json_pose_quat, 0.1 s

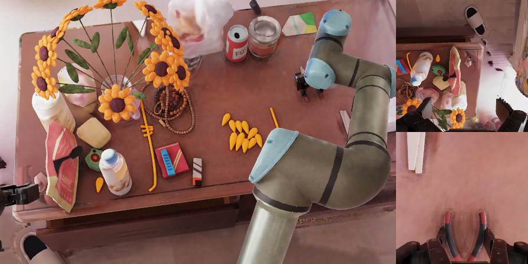R 746 -480 20, 0 0 -100, -13 99 0, 53. L 371 289 420, 49 1 -87, 3 100 2, 88. Camera -2 -27 1297, 45 -6 -89, -14 -99 0
{"right": {"position": [0.746, -0.480, 0.020], "rotation": [0.002, 0.063, -0.998, -0.001], "gripper": 0.053}, "left": {"position": [0.371, 0.289, 0.420], "rotation": [0.252, 0.015, 0.968, 0.007], "gripper": 0.088}}

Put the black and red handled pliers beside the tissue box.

{"right": {"position": [0.746, -0.480, 0.016], "rotation": [0.002, 0.062, -0.998, -0.001], "gripper": 0.071}}
